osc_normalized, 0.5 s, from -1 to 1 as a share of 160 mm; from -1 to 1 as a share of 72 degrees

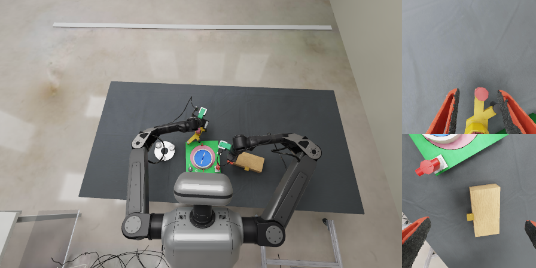R 347 -160 257, 11 -1 -99, 91 -40 11, 97. L 594 19 155, 53 -22 -82, -40 -92 -1, 40. Camera 78 5 1225, 37 1 -93, 3 -100 0

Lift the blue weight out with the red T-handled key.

[-0.039, 0.094, -0.117, -0.030, 0.060, 0.402, -1.00, 0.000, 0.000, 0.000, 0.000, 0.000, 0.000, 0.17]
